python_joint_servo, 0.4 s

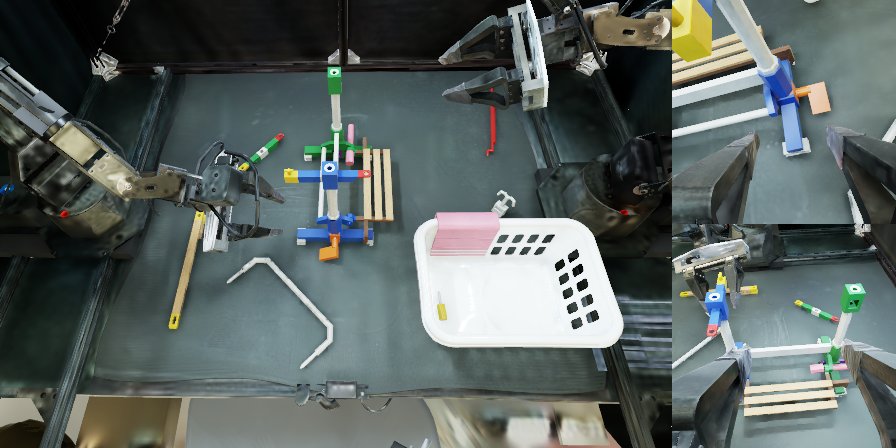R joints -14 -47 52 31 15 -34, 43 -144 300, 7 94 -33, 100 -7 2, 59. L joints -26 -10 58 -71 -30 67, -64 107 115, 9 -84 -54, -96 7 -26, 45. Camera -399 -5 674, 50 2 -87, 1 -100 -2
right.servo_j([-0.242, -0.812, 0.905, 0.541, 0.270, -0.588])
right.gripper.move(0.059)
left.servo_j([-0.454, -0.169, 1.014, -1.237, -0.519, 1.173])
left.gripper.move(0.045)

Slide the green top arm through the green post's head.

right.gripper.move(0.060)
left.servo_j([-0.491, -0.163, 1.115, -1.382, -0.705, 0.939])
